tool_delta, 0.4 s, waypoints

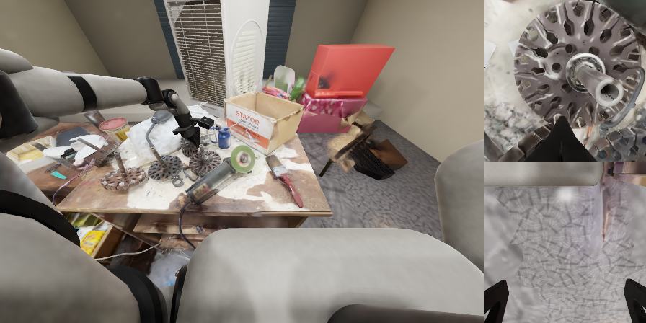R 320 668 58, 0 100 -1, -1 1 100, 89. L -188 356 440, 22 96 -15, -30 -8 -95, 0. Base. Camera 459, 0 72 70, 100 0 0

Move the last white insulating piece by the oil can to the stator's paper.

R500500500 L531439557499502495500
